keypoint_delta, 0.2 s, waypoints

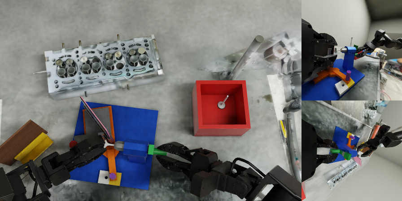R 32 896 146, -80 48 37, 12 -47 87, 19. L -139 862 161, 84 16 53, -3 97 -23, 39. Camera 993, 0 95 32, 100 0 0

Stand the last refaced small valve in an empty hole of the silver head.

R500500500502491517498509483 L505500498501494500500505498
